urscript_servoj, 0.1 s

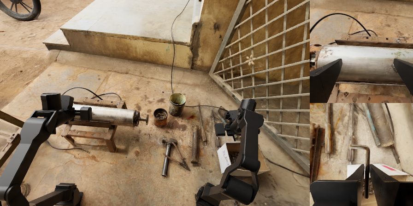R joints -26 87 80 -64 6 -27, 289 -474 177, 24 -23 -94, -3 -97 23, 7. L joints -1 69 73 -45 0 0, 346 302 272, 75 -2 -66, -3 -100 0, 86. Camera -68 -68 863, 62 0 -78, 1 -100 1
servoj([-0.4612, 1.5188, 1.3985, -1.1241, 0.1000, -0.4732]) # right
rq_move(233) # right
servoj([-0.0225, 1.2051, 1.2696, -0.7820, 0.0075, 0.0041]) # left
rq_move(0) # left

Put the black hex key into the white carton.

servoj([-0.6465, 1.5139, 1.4588, -1.1969, 0.1225, -0.5220]) # right
rq_move(255) # right
